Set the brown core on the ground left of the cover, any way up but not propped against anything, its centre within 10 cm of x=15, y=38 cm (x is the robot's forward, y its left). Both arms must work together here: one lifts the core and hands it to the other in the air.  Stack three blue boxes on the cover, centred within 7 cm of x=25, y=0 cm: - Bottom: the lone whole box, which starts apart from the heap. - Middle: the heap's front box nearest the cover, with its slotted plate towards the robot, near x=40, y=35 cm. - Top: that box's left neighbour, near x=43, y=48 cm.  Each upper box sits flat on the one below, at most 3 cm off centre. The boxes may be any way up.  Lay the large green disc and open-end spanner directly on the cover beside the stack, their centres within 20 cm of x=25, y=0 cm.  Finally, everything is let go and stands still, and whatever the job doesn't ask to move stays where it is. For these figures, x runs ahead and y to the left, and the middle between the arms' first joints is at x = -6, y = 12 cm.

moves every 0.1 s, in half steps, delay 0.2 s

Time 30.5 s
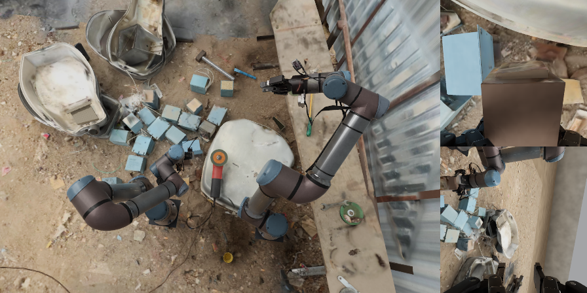C572 R546748394407535512464407494038 L440900352488599510509511401075

L488620464487490515490
L490580473492492510490
L492548483495496505490
L496524491
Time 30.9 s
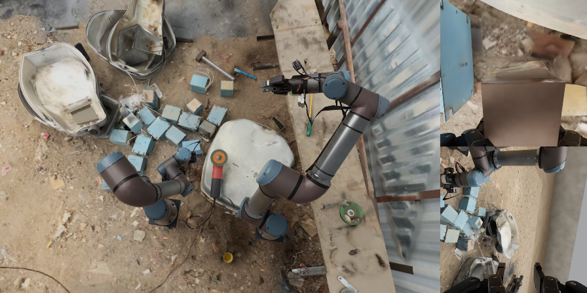C572 R546748394407535512464407494038 L440918348480598502514505401075

L499512494
L500506498
hold
hold
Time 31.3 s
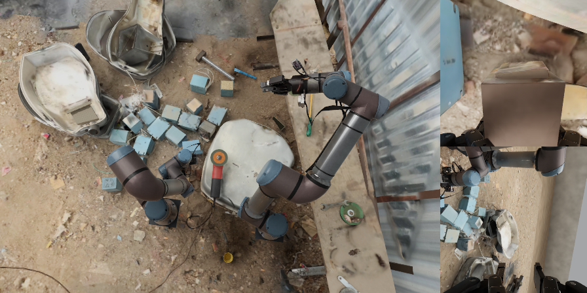C572 R546748394407535512464407494038 L439923346478598500515504401075

hold
hold
L500500500
L500502500
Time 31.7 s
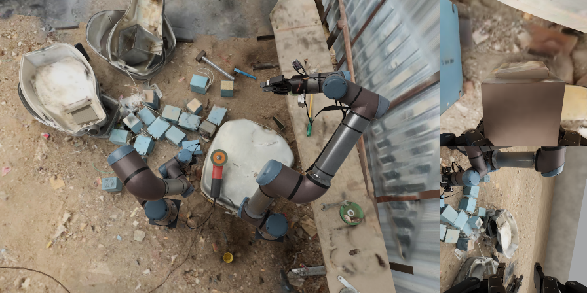C572 R546748394407535512464407494038 L439923346478598500515503401075

hold
L500504500
L500506500
L500506500
L500506500
L500506498
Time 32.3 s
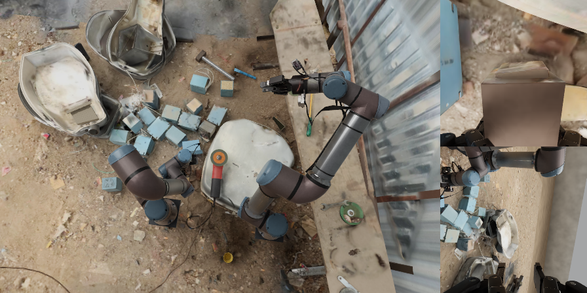C572 R546748394407535512464407494038 L439924346478598500515503401075

L500500500
L500500500
L500498500
L500496500
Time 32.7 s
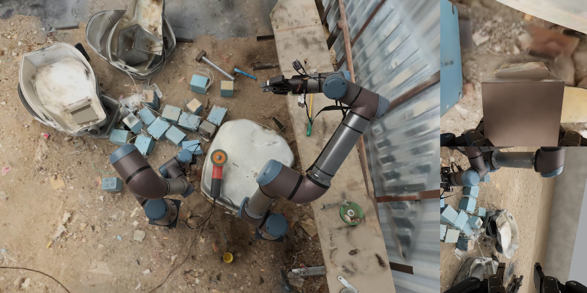C572 R546748394407535512464407494038 L440924347479598500515504401075

L500496500
L502496502500500500514
L502496502502500500513
L502498502500500500513
L502498502500500500513
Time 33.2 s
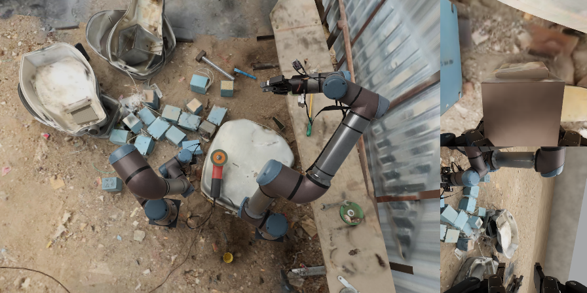C572 R546748394407535512464407494038 L440924347478598500515503401075

L500500500500500500512
hold
hold
hold
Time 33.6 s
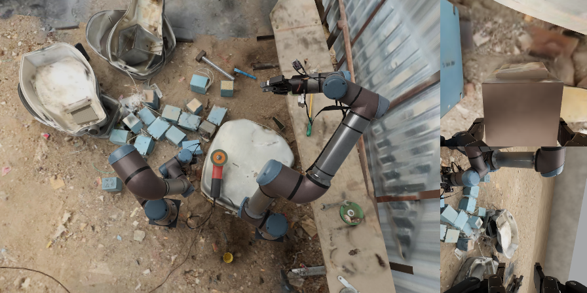C572 R546748394407535512464407494038 L440923347479598500515504401087

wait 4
L508456500
L518410500
L509370506
L499342513
L479328519
L462322522
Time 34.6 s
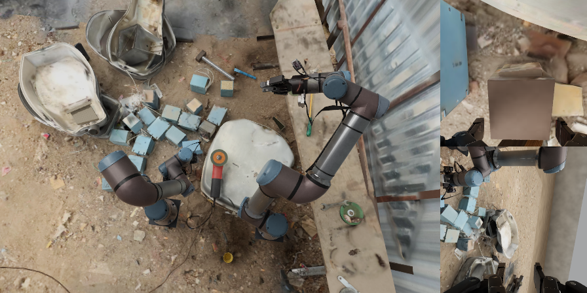C572 R546748394407535512464407494038 L441915347478598500515504401087

L465362520
L472404514
L483444508
L491472504
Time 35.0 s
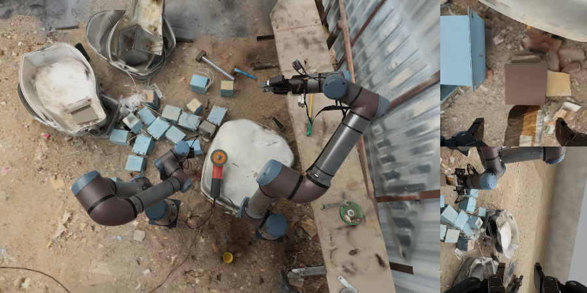C572 R546748394407535512464407494038 L438896349478598500515503401087

L495486503
L498494500
hold
hold
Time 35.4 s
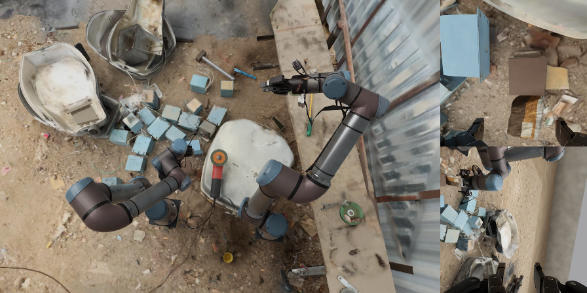C572 R546748394407535512464407494038 L436891350479598500515503401087

L502504500
L502504500
L502504500
L500504500
hold
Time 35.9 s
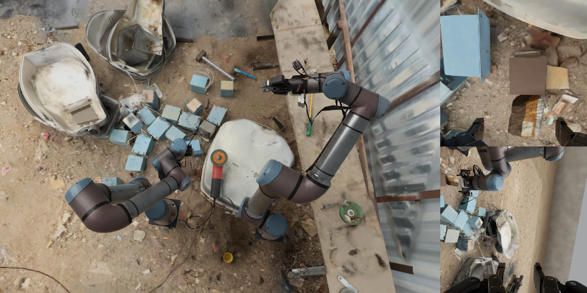C572 R546748394407535512464407494038 L436890350479598500515504401087

hold
hold
hold
hold
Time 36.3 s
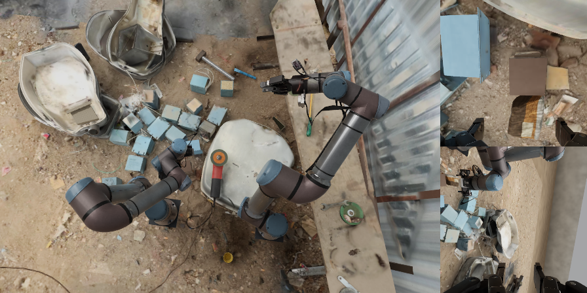C572 R546748394407535512464407494038 L436891350479598500515504401087

R507502496
R535508491499504494500
R575520478498510488500
R626536459494516479500
R675552437491526469500
R720570411486534462500
R680558423489530468500
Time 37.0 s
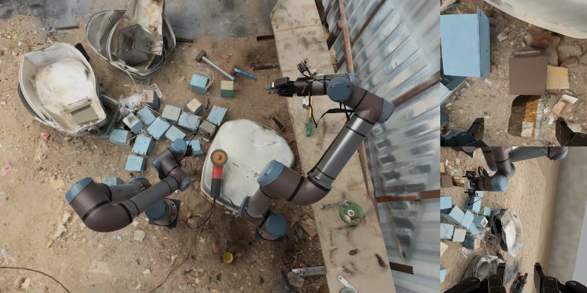C572 R554750392409539515460408496038 L436891350478598500515503401087

R705572397484536463500
R726586371478544456500
R683572390480536463500
R711588355472546457500
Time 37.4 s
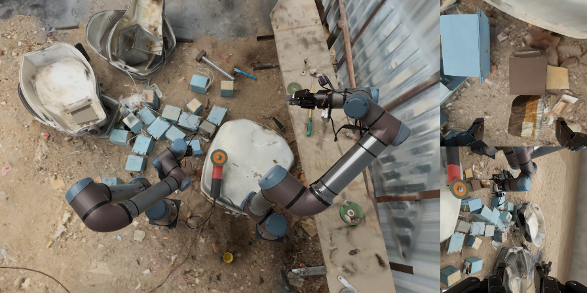C572 R578758382418553524447415507038 L436891350479598500515504401087

R726602320465556452500
R680584348471548461500
R697598309464558456500
R639572354473544469500
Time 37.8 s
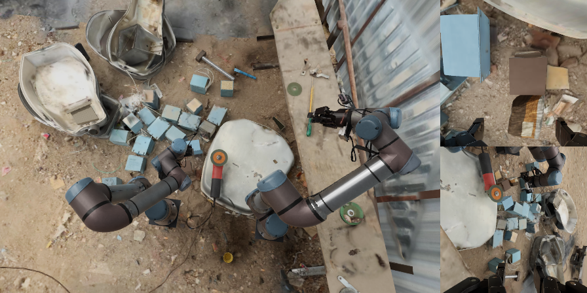C572 R603769366435569531436428527038 L436891350479598500515504401087

R655586314464556465500
R661596274457568460500
R629578309462556467500
R628588273456566464500
